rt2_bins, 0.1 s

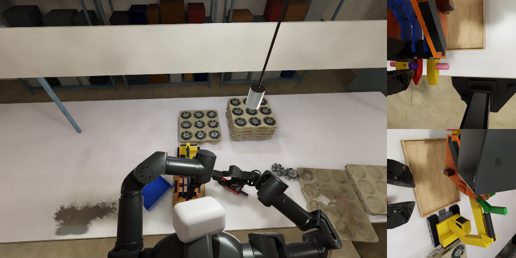R 416 -156 237, 39 60 -70, 92 -34 22, 24. L 317 28 236, -31 27 -91, -94 2 33, 9. Camera -57 16 1258, 64 -3 -77, -5 -100 0

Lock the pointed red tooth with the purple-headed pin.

0 128 128 128 128 128 128 188 128 128 127 128 128 128 255
